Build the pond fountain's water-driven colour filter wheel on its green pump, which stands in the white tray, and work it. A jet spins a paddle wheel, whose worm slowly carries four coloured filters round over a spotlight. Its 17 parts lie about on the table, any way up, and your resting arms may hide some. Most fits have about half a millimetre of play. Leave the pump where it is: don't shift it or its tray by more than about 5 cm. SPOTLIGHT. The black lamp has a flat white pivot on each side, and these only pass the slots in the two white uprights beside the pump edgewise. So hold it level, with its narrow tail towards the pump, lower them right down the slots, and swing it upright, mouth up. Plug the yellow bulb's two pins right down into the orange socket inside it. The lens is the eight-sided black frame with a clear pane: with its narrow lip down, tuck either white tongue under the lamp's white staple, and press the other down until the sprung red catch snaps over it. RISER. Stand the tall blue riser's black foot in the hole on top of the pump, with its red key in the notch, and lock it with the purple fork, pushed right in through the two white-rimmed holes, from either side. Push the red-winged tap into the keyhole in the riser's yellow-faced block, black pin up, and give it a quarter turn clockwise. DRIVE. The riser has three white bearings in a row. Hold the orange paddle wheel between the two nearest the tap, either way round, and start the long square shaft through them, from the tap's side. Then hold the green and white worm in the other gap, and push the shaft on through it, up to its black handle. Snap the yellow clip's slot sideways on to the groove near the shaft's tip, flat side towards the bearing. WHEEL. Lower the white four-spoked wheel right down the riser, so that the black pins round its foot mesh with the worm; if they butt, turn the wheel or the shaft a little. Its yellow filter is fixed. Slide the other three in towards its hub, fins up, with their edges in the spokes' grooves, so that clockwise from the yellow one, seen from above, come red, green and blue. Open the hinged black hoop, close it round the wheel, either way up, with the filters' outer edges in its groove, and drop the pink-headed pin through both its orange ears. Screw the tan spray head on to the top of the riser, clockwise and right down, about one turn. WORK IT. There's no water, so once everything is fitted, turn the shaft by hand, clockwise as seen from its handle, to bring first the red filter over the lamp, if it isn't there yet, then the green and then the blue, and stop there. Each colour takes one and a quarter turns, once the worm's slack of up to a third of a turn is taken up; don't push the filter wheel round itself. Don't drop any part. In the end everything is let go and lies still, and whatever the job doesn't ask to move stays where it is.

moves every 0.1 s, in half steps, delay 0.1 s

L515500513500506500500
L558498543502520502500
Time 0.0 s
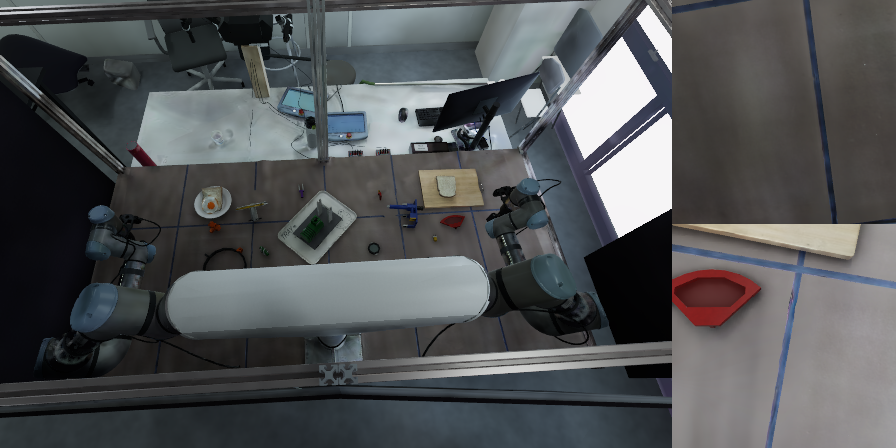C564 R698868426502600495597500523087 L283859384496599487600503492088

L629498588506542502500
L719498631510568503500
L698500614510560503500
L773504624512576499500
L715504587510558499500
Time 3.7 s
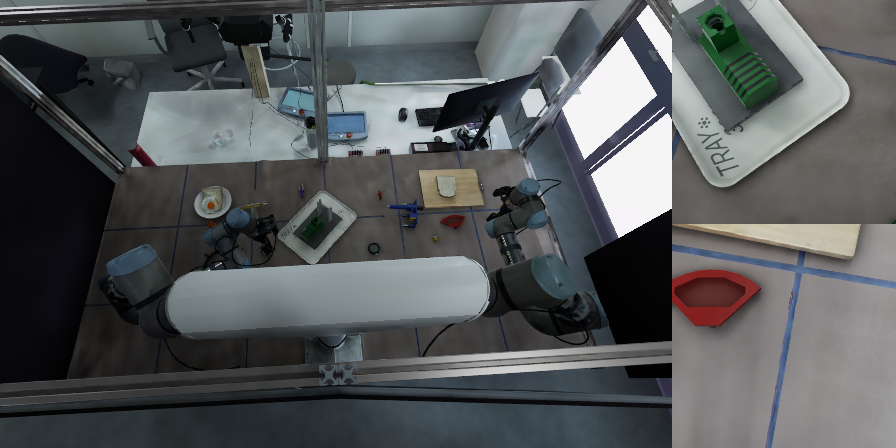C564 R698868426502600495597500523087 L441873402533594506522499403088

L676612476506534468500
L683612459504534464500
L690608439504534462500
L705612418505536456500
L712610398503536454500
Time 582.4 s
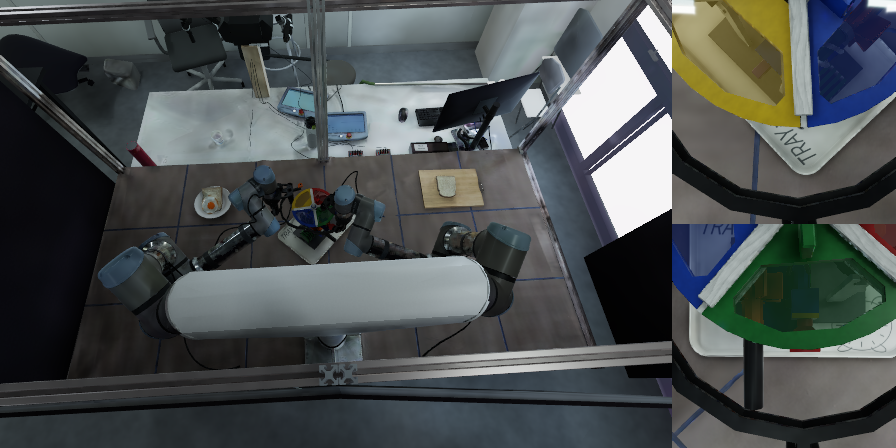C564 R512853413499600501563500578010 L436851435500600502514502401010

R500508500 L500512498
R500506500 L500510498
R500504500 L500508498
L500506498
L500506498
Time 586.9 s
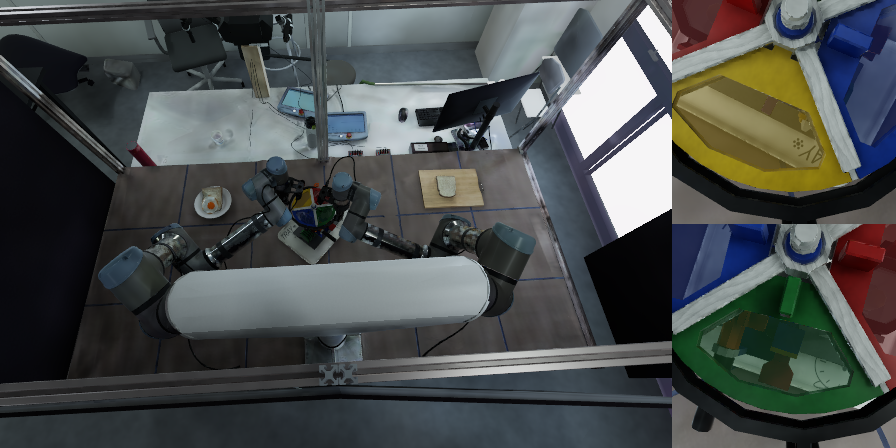C564 R510854429499600501534499594010 L446853447499600502480501402010

R495498510500494500490 L510496507500506498490
R495496510500494500490 L510496509502506500490
R495496510500494500490 L510496509502506500490
R495496510500494500490 L510496509502506500490
R496498508 L510496507502506500490
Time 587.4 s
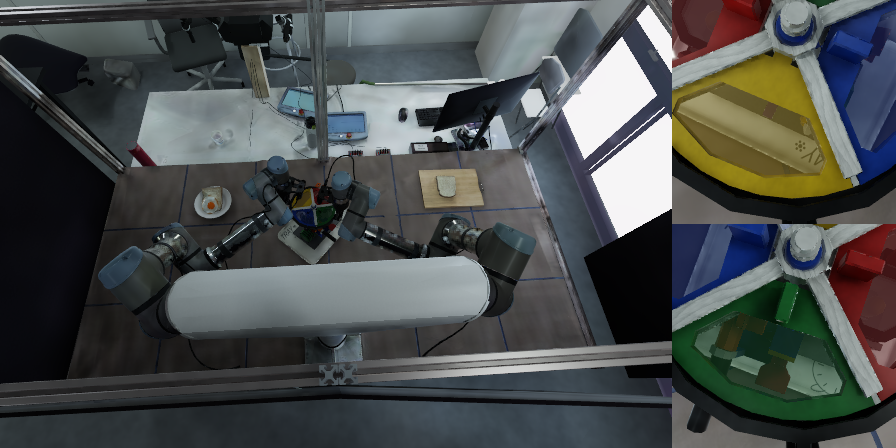C564 R509854431499600501531499595010 L447853448500600502477502403010

R496498508500494500490 L510496507500506500490
R496498508 L510496505
R498498508 L510496505500506500490
R498498508500494500490 L510496505
R498498508 L510498505500506500490
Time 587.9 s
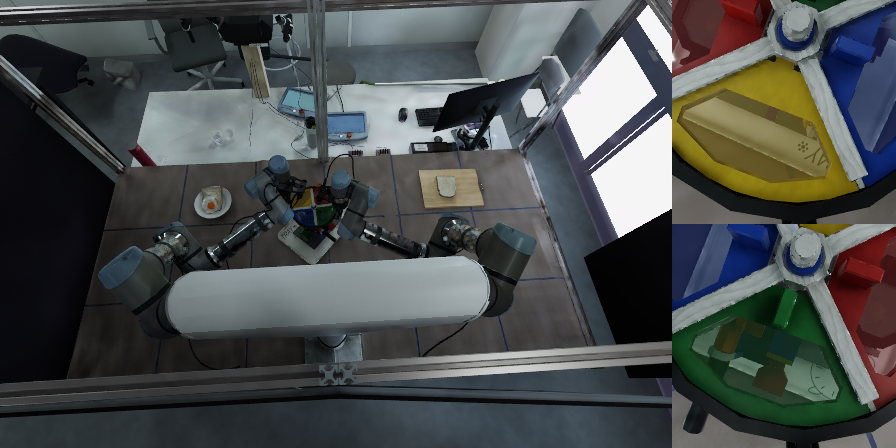C564 R508854431499600501529499596010 L448853449499600502475502403010

R498498508 L510498505
R496498508500494500490 L510498505500506500490
R496496508 L508498504
R496496508 L508498504500506500490
R496496508500494500490 L508498504
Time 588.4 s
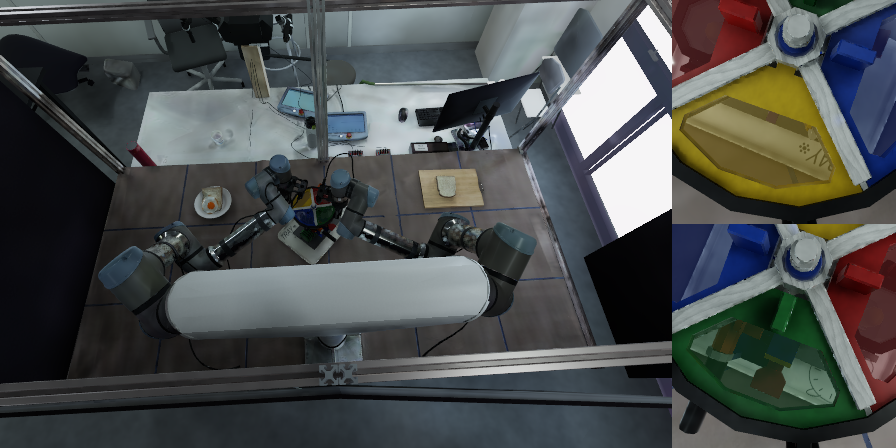C564 R508854432499600501526499597010 L449853449499600502472502404010

R498498506 L508498502
R498498504 L508496502
R498498502 L508496500
R496498502 L508496500
R496498500 L508496500
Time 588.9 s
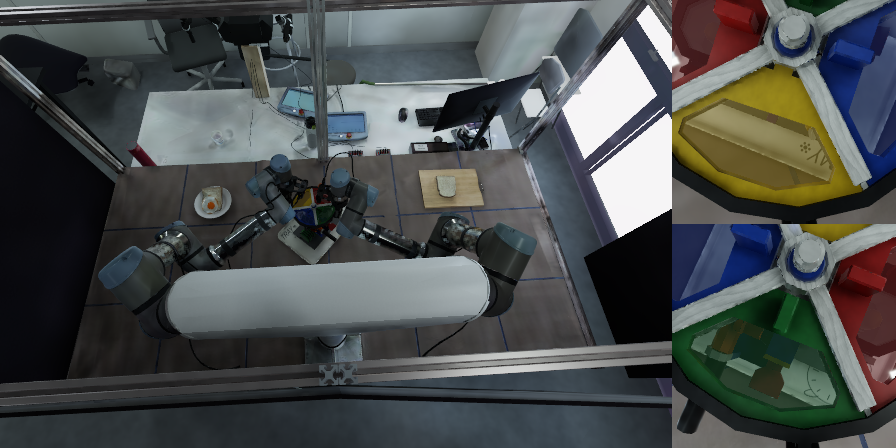C564 R508854433500600501524499597010 L449853450499600502471501404011

R496498500 L508496500
R496498500 L508496500
R496498500 L506496500
R496498500500500502514 L506496498500502498514
R496498500500500502510 L506496498500502498511
R496498500500500502510 L506496498500502498511
R496498500500500502510 L506496498500502498511
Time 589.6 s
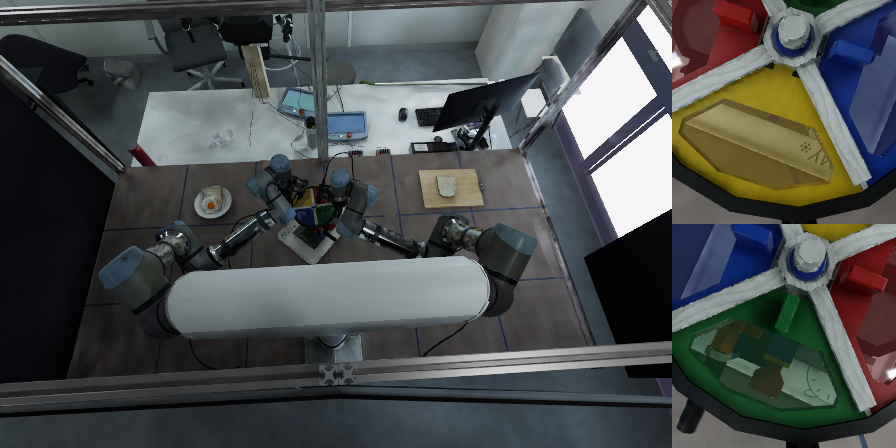C564 R508854433499600502524499597018 L450853450499600502471501404017

R498498500500500500508 L506496500500502498510
L504498500
L504498500
hold
hold
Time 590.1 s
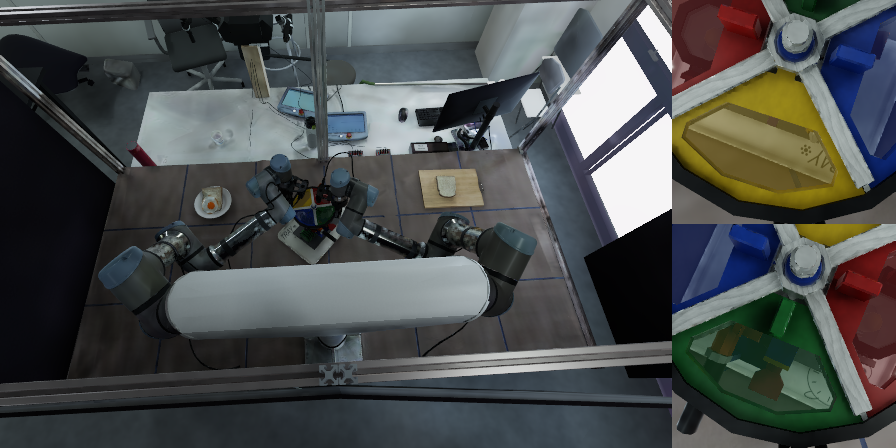C564 R508854433499600501524499597021 L450853449500600502470502405021

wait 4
R502494500 L498494500
R502488500 L498488500
R502472500 L498472500
R500456500 L498458500
R500438500 L498438500
R500424498 L498424500
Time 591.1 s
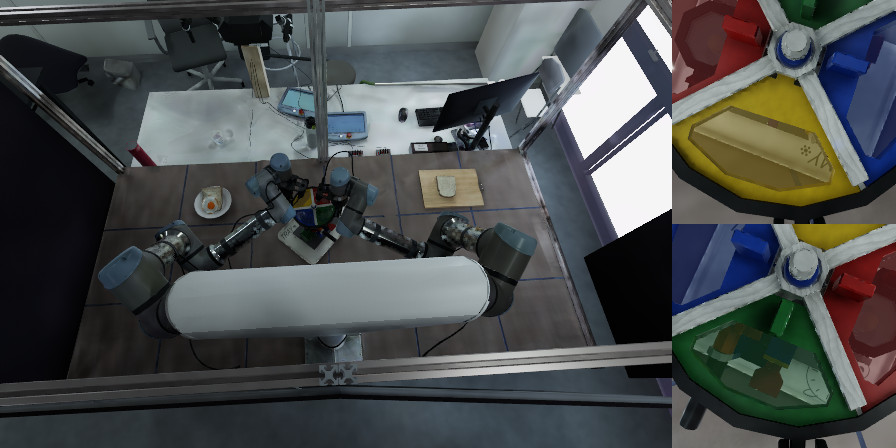C564 R508849433500600501524499597021 L451848449500600502470502405021

R500436498 L498438500
R500454498 L498454500
R500472498 L498474500
R500486500 L496486500
R500492500 L496494502
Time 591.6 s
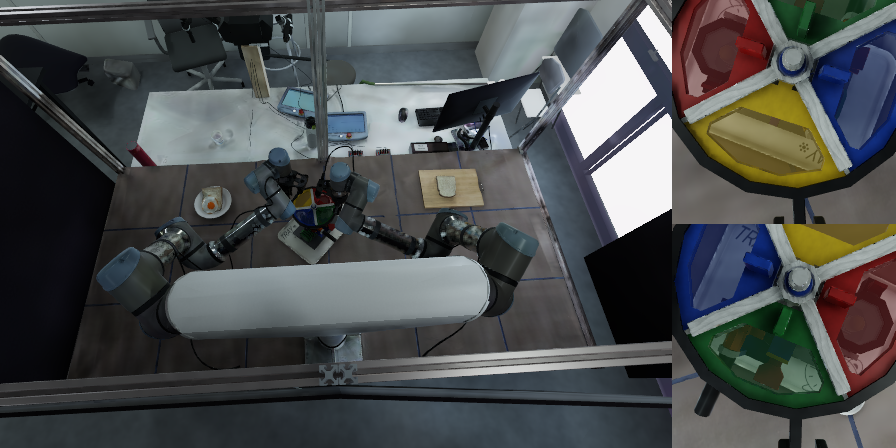C564 R508843433500600501524499597021 L451842449500600502470502405021

R500496500 L496496502
hold
hold
hold
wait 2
R506506492500494500540 L503494490500500498514
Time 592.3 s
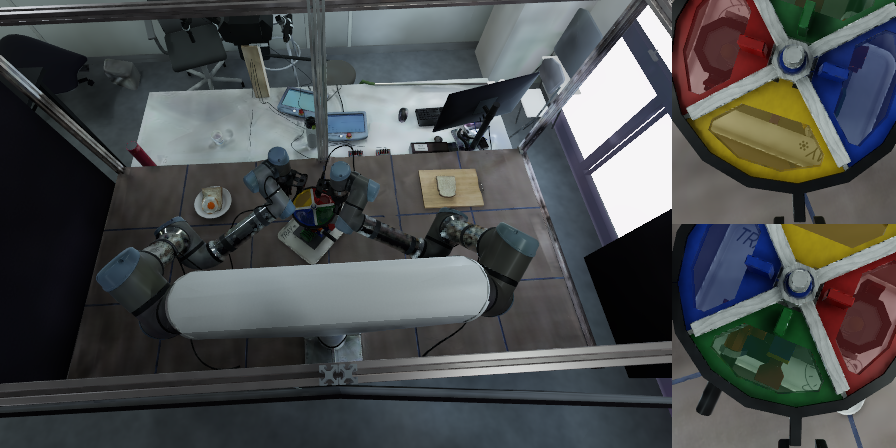C564 R508842433499600501524499597021 L450841449500600502470502405021

R513510487500488500540 L505488480500502496514
R517516479500482500540 L508482470500502494514
R517516481500482500540 L504486472500502494514
R517520477500480500531 L504486468498502492507
R519520475500478500517 L506486464498502492500
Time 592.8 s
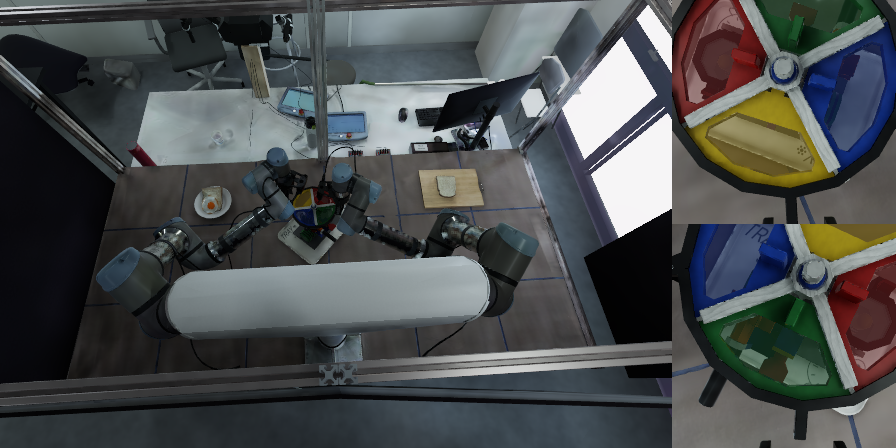C564 R510844431499600502517499599060 L451839446503600502469503405035

R522522473500476498500 L506484460499502490500
R524524471500474498500 L508482458499504490500
R526524469500474498500 L509482456499504490500
R521520475500480498500 L506488466498502492500
R521520475500480500500 L506490464498502492500
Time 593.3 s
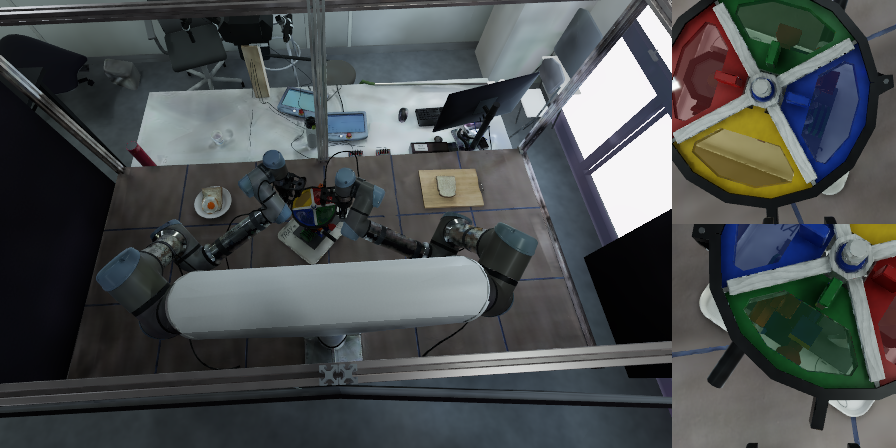C564 R513846427499600502505499600062 L453836441508600502468504405035

R521522475500478500500 L508492462498502492500
R524524473500476500500 L508492458499504490500
R524524471500474500500 L511494453497504490500
R526526469500474500500 L511494451497504488500
R519520475500480500500 L508496460496504492500
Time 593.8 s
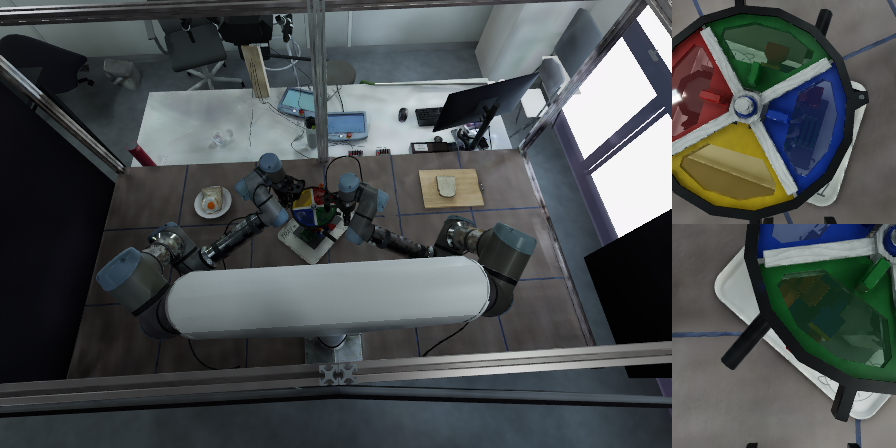C564 R516849423499600501492498600062 L454834435513599500466505406035

R519520475500480498500 L510498461497504490500
R522520473500478498500 L510502459497504490500
R524522471500476498500 L511504455497504490500
R526524469500474498500 L511504451497504490500
R526524469500474500500 L511504449497504488500
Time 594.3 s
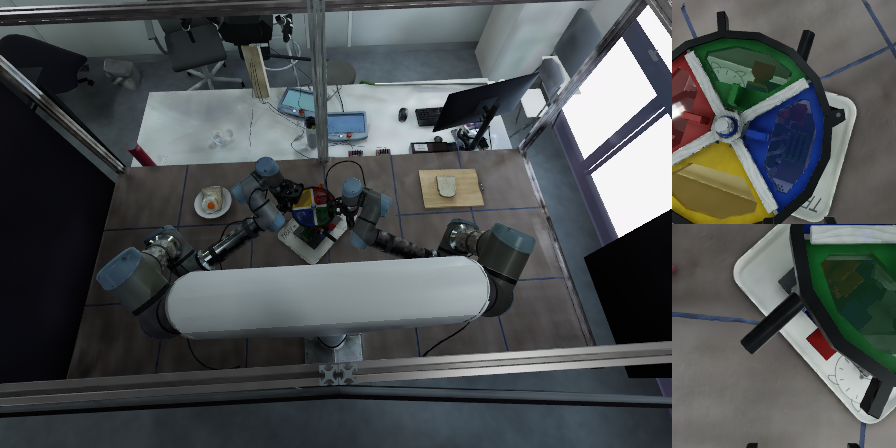C564 R520852419499600501481498598062 L455833429518598499465505407035

R519520475500480500500 L510504461498502492500
R519520475500480500500 L510508461497502490500
R521520475500478500500 L510510461497502490500
R524522473500476500500 L511514457497504490500
R526524471500474498500 L511516453497504490500
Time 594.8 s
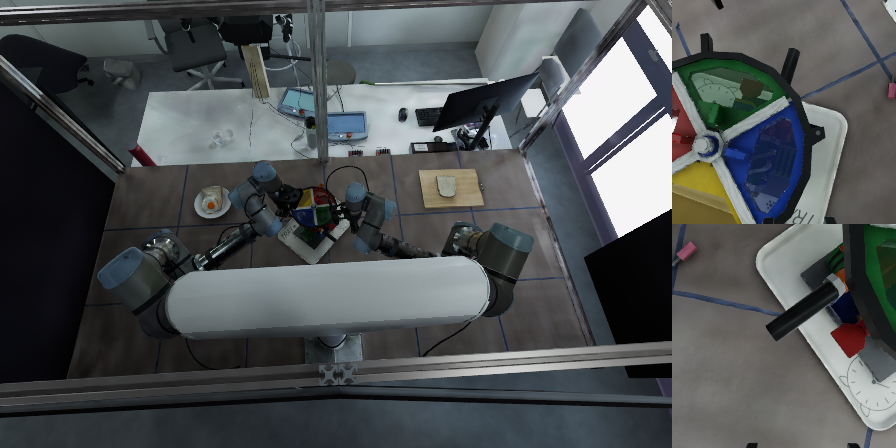C564 R523855416498600501470498595062 L457834423524597497464506407035

R526524469500474498500 L511516451495504490500
R519520475498480498500 L508514460496502492500
R519520475498480500500 L508516460496502492500
R519520475500478500500 L508518460496502492500
R522522471500476500500 L510522459495504490500
